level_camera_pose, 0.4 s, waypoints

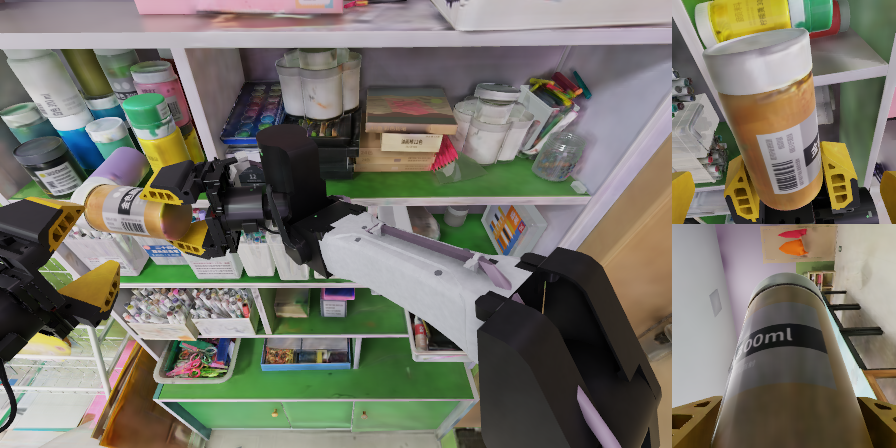R -224 259 293, -100 2 -8, 2 100 -3, 62. L -279 251 234, 25 1 97, 15 -99 -3, 93. Camera 617, 0 69 73, 100 1 0
R444565323400502492502600497062 L430563309525501597515401497093

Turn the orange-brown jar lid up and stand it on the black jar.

R444565323400502492502600497050 L431565315503502600499400502094
